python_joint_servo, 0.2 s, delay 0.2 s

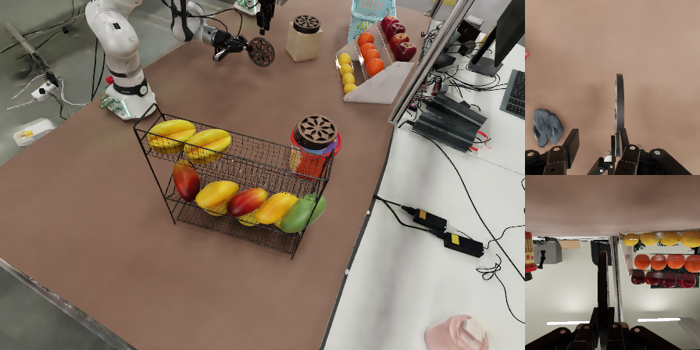R joints 64 37 26 -130 -101 77 -18, 266 -57 141, 100 7 0, -7 100 -1, 10. L joints -40 20 -24 -103 10 123 -71, 320 -26 229, 2 -2 -100, 6 -100 2, 49. Camera 855 -1143 871, -23 54 -81, 88 47 6
right.servo_j([1.114, 0.641, 0.462, -2.270, -1.769, 1.349, -0.318])
right.gripper.move(0.010)
left.servo_j([-0.699, 0.349, -0.411, -1.803, 0.176, 2.147, -1.233])
left.gripper.move(0.049)

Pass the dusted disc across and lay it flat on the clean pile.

right.servo_j([1.114, 0.641, 0.462, -2.269, -1.769, 1.349, -0.318])
right.gripper.move(0.000)
left.servo_j([-0.730, 0.433, -0.412, -1.677, 0.196, 2.070, -1.254])
left.gripper.move(0.050)
